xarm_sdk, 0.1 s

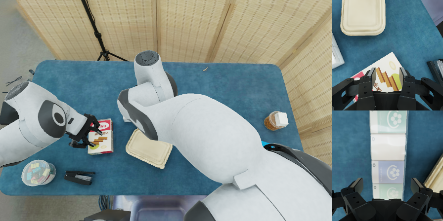R 551 95 108, 1 1 -100, -99 -11 -1, 85. L 370 305 128, -11 -32 -94, -94 33 0, 41. Camera 209 17 840, 40 1 -92, 9 -100 2
right.set_servo_cartesian([551.1, 94.8, 107.7, -179.4, 0.3, -83.8])
right.set_gripper_position(849)
left.set_servo_cartesian([370.4, 305.5, 128.1, -179.8, -20.0, -109.3])
left.set_gripper_position(413)

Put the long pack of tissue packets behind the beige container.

right.set_servo_cartesian([542.8, 89.7, 114.2, -180.2, 0.2, -83.8])
right.set_gripper_position(850)
left.set_servo_cartesian([370.2, 305.3, 128.3, -179.8, -20.0, -109.3])
left.set_gripper_position(415)
